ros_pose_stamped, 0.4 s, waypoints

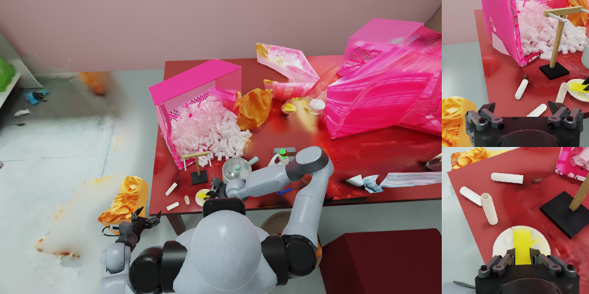R 397 68 30, 27 50 -82, 88 -47 0, 24. L 301 316 148, 79 -24 -56, -26 -96 3, 90. Camera -115 19 1256, 56 -4 -83, -6 -100 0
right_pose: {position: {x: 0.3975, y: 0.0681, z: 0.0299}, orientation: {x: -0.819, y: -0.490, z: -0.258, w: 0.153}}
right_gripper: {position: 0.0240}
left_pose: {position: {x: 0.3008, y: 0.3157, z: 0.1477}, orientation: {x: 0.876, y: -0.111, z: 0.463, w: 0.077}}
left_gripper: {position: 0.0898}

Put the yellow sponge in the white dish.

right_pose: {position: {x: 0.3966, y: 0.0683, z: 0.0257}, orientation: {x: -0.819, y: -0.490, z: -0.257, w: 0.154}}
right_gripper: {position: 0.0480}
